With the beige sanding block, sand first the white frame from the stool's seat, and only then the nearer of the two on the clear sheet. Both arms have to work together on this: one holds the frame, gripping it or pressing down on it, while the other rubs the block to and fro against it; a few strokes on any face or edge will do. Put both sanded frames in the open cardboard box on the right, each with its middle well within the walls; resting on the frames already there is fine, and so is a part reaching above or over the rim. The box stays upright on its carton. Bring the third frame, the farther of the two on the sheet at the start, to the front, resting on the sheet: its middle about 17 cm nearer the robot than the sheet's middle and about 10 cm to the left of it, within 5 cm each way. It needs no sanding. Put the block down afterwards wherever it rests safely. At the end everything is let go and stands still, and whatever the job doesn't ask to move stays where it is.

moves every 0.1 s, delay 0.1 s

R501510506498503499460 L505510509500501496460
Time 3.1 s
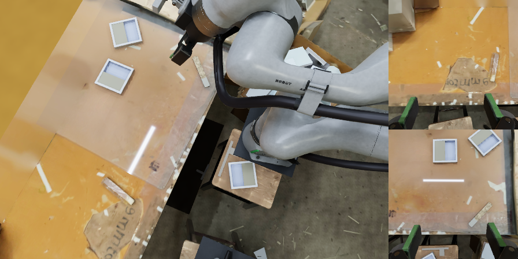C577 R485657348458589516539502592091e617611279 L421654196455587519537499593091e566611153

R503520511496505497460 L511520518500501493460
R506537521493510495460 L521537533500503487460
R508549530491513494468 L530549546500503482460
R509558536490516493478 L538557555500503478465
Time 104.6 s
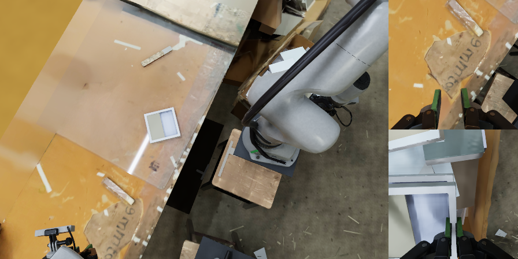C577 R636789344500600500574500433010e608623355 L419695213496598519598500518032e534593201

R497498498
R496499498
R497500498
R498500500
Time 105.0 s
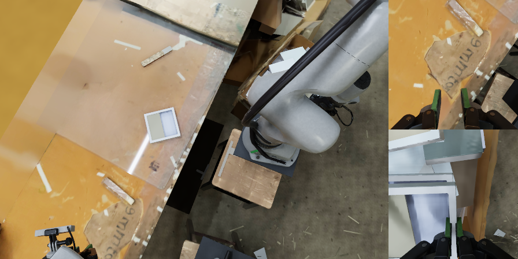C577 R636788344500600500574500433010e608622354 L419695213496598519598500518032e534593201

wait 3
R499503501
R499507501
R499509501
R499512501
R499515501
R499516501
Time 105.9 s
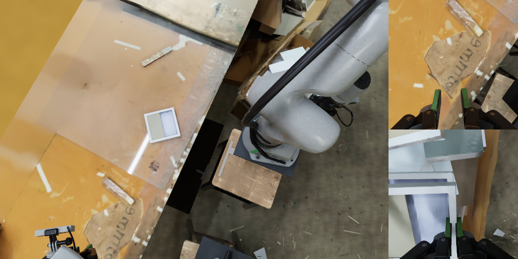C577 R635788343499600500575500434010e608622354 L419695213496598519598500518032e534593201

R501519501
R503520502
R505520502
R505521502
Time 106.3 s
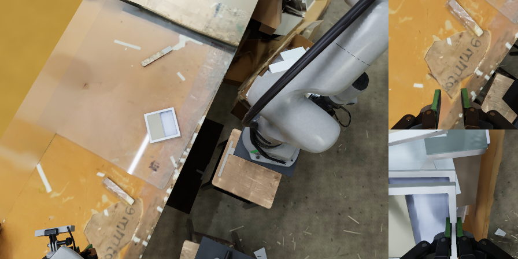C577 R634790343499600500575501434010e608623355 L419695213496598519598500518032e534593201

R505522502e500523517
R505521501e499522517
R505521501
R505521501
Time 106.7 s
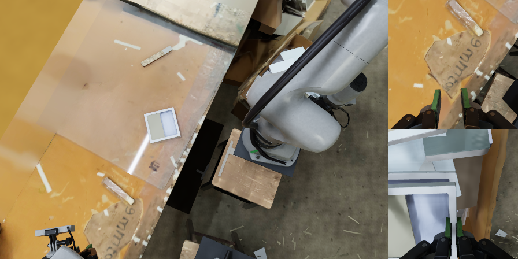C577 R634793343498600500575501433010e608626358 L419695213496598519598500518032e534593201

R505521501
R506521501
R506521501
R506521501
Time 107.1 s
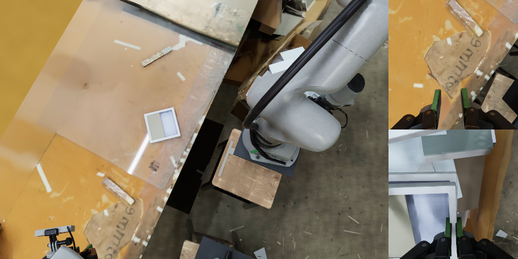C577 R634795344498600500575501433010e607629360 L419695213496598519598500518032e534593201

R500500500500500500490
R500500500
hold
hold
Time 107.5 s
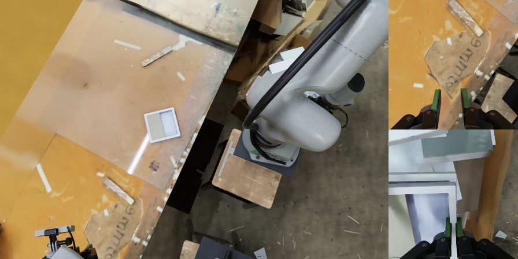C577 R634795344499600500575501434010e607629360 L419695213496598519598500518032e534593201

hold
hold
R500500500500501500522
R500500500500501500522
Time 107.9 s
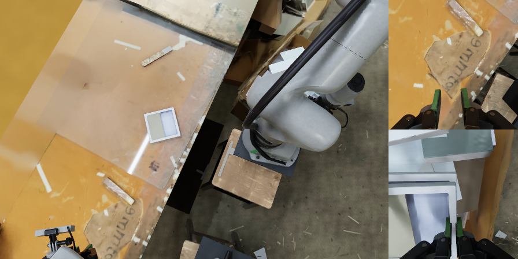C577 R634795344499600500575501434010e607629360 L419695213496598519598500518032e534593201

R500499500500501500522
R500499499500501500513
R500491499
R500484499
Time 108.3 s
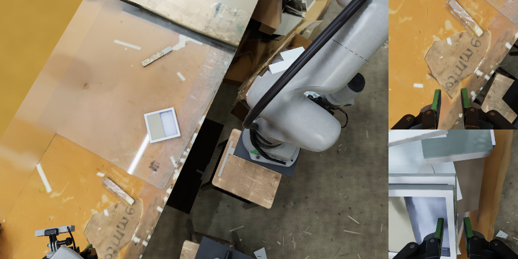C577 R634795344498600500574501433032e607629360 L419695213496598519598500518032e534593201

R500473500
R500464501
R499453501
R498445501e474446470
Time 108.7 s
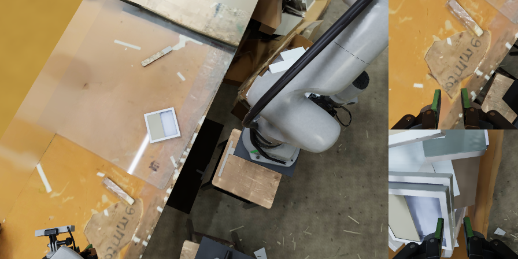C577 R635790344498600499574500433032e607624356 L419695213496598519598500518032e534593201

R496442501e465444471
R493442501
R491449500
R489456501
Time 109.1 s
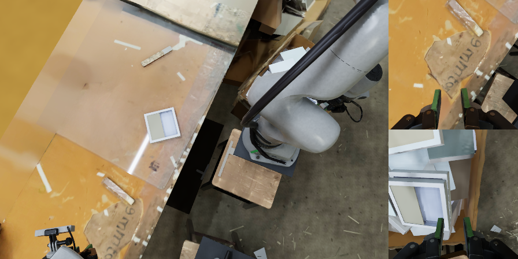C577 R637774344500600499575499434032e600609347 L419695213496598519598500518032e534593201

R487468502
R488477502
R490487501
R492494501
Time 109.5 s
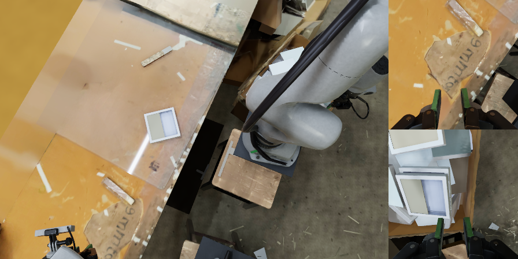C577 R636764344501600499575499433032e591600342 L419695213496598519598500518032e534593201

R494498501
R496501501
R497501502
R497501503
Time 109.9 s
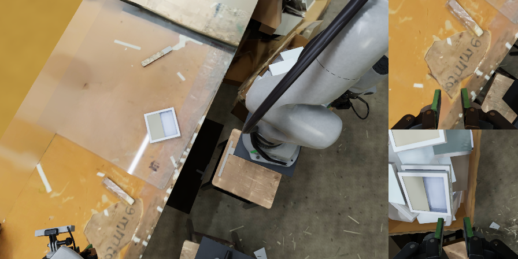C577 R635763343500600499574499433032e590598341 L419695213496598519598500518032e534593201

R499501503
R500500503
R501500502
R502500502
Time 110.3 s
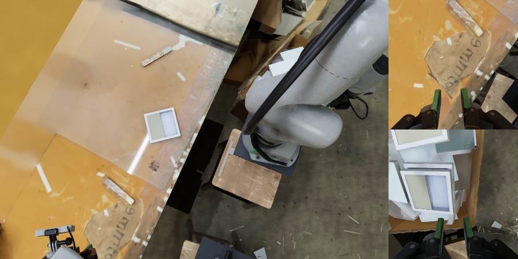C577 R634763344498600499574501433032e589598341 L419695213496598519598500518032e534593201

R502500501
R502500501
R502500501
hold
hold
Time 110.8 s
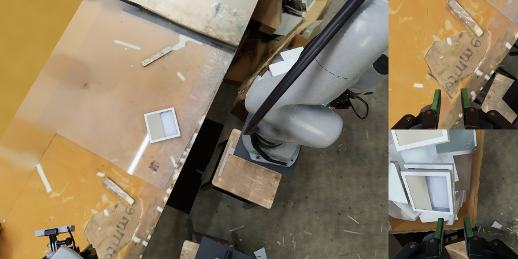C577 R634763344499600500574501433032e589598341 L419695213496598519598500518032e534593201

hold
hold
hold
hold
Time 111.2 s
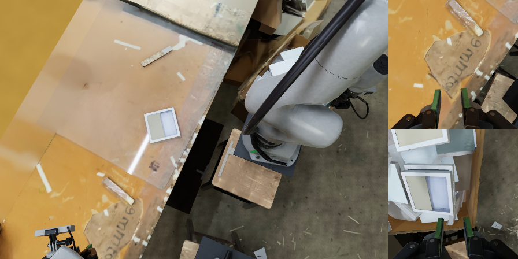C577 R634763344499600500574501433032e589598341 L419695213496598519598500518032e534593201

hold
hold
hold
hold
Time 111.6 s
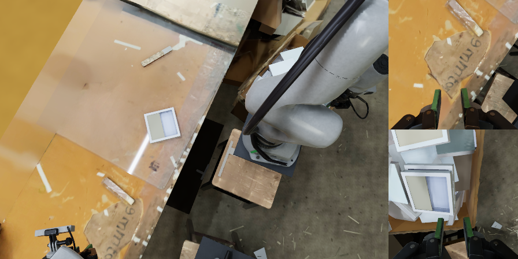C577 R634763344499600500574501433032e589598341 L419695213496598519598500518032e534593201

hold
hold
hold
hold
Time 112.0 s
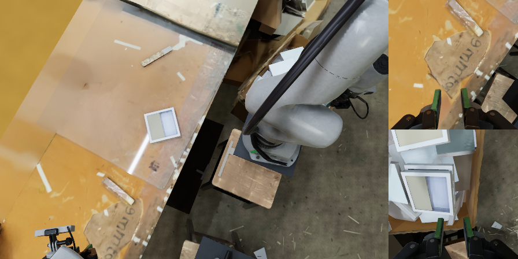C577 R634763344499600500574501433032e589598341 L419695213496598519598500518032e534593201

done
